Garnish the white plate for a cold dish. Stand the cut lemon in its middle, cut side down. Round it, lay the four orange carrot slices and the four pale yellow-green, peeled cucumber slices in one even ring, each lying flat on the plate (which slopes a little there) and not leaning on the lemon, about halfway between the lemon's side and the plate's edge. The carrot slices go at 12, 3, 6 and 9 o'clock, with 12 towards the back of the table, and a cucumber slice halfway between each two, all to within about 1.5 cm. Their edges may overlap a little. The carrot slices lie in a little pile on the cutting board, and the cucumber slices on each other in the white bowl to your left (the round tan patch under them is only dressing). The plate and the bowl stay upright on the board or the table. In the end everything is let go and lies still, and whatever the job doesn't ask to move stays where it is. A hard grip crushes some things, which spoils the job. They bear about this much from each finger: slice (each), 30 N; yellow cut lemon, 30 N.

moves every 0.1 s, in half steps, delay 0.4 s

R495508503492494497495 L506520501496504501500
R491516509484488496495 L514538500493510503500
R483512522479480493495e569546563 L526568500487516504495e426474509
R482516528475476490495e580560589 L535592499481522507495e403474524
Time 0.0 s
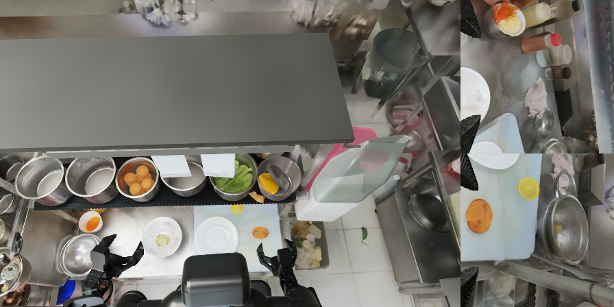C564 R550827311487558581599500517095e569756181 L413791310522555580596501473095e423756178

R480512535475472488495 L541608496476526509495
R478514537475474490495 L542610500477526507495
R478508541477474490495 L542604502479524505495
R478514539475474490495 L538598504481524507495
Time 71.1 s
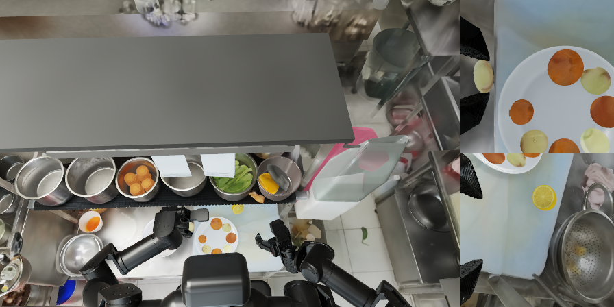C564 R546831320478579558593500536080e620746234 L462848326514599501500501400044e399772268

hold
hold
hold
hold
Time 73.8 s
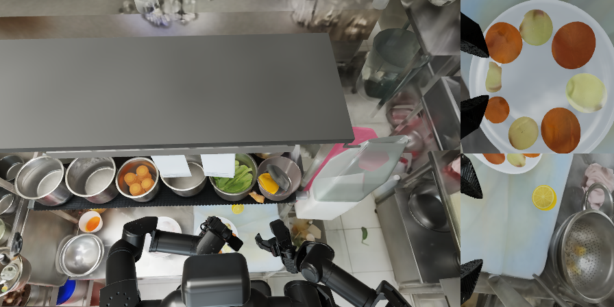C564 R546831320478579558593500536080e620746234 L478848326473594520441500419053e423764294

R488504510 L500460488
R481504517 L490458486502484486500
R476502525 L482468483502466472500e451490491
R469502532504500499500 L474478474502456462500e432504467
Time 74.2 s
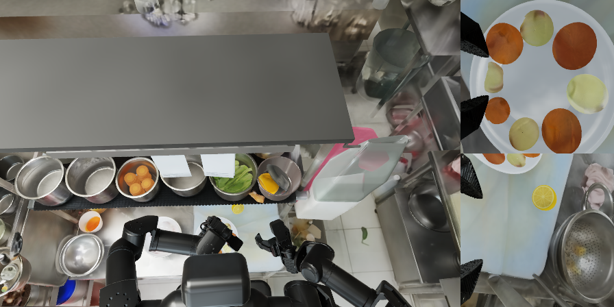C564 R546831320478579558593500536080e619747234 L478848326473594520441500419053e422763295

R464504537 L472480471502454460500
R458506540504502499500 L465484466500452460500
R455504546 L464484468500452458500
R448502547504502501500 L464486470500450458506
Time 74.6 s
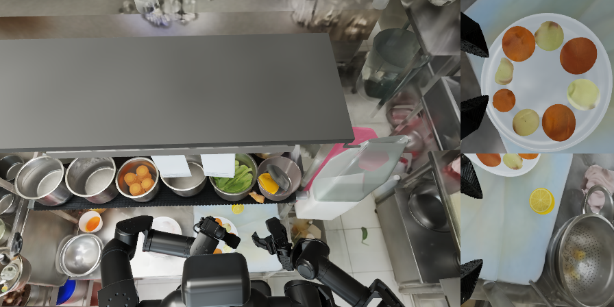C564 R542832323479579557593499536080e616753236 L476840323484597518455509411053e416761293

R452502547506502499500 L466488471500450458506e450550349
R451504545 L468488473498450457511e467548329
R451506543502500498500 L464494470496450457508
R455504544 L461490476498448457511
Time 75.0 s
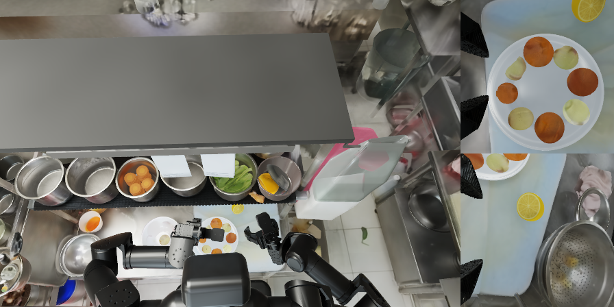C564 R534834330480578559593497535080e608764240 L470836319507598520492520402054e401767276

R456502540504502499500 L461488476498448457508
R465502533 L461488478500448458511
R466504525 L457490477500448460508
R478502523502500498500 L463494478499458467509
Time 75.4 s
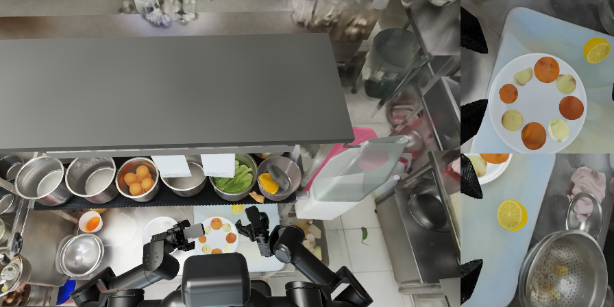C564 R525835338482578561594495535080e599772247 L464832316529592528531519407064e395775244

R483502518 L472496486498468473506
R491500509 L487498492498482486500
R495500503 L494502497499492496500
L504500499
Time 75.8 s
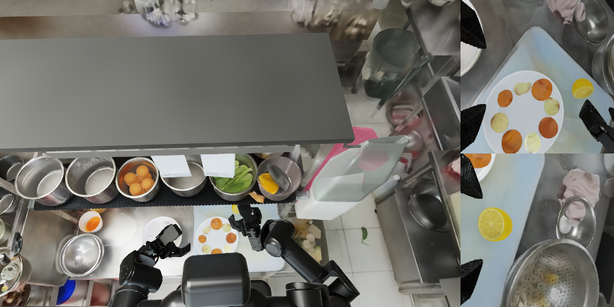C564 R519836343483577562594493534080e592777252 L458829313543580542564506423075e405776212

L506498501
L506498501
L506498501
L506498501
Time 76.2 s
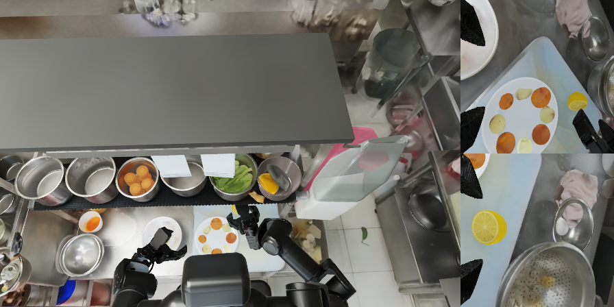C564 R517836345483576562594493534080e590778253 L454829312544577546572500431080e413775203

L504498501
hold
hold
hold
R496516512500498500495
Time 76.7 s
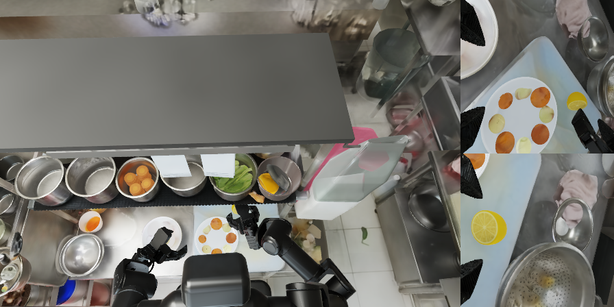C564 R517836345483576562594493534080e589778254 L455828312544577546572500431080e413775203

R492532523500496502495
R492538523500498502495
R495536519500500502492
R492534513500498502492
R494532511500500500493
R495518505
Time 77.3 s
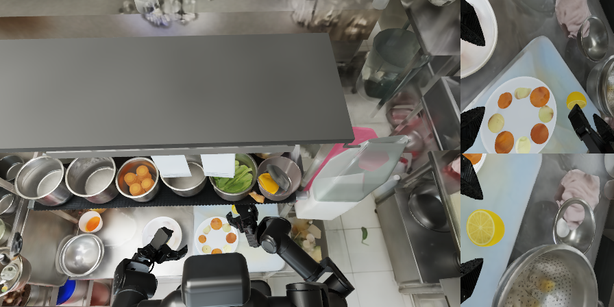C564 R516840348482576562593493535076e589778255 L455828312545577546572499431080e413776203

R494504501
R496498501
hold
hold
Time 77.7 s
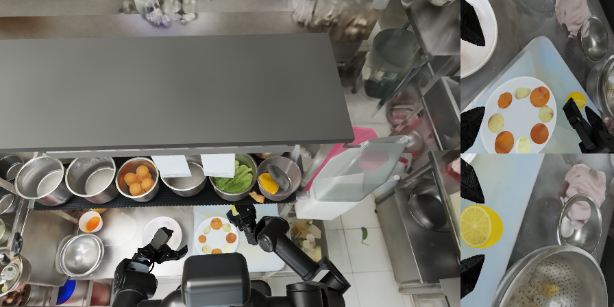C564 R516847350482576562593493536069e587779257 L455828312545577546572499431080e413776203

hold
R500498502500498500495 L504498501499500496500
R500498500500498500495 L506496501497502493500
R502500500500500500492 L504496501494500489500
R502500498500500500492 L504496501492500487500
R500500498500500500492 L506494503491500482500
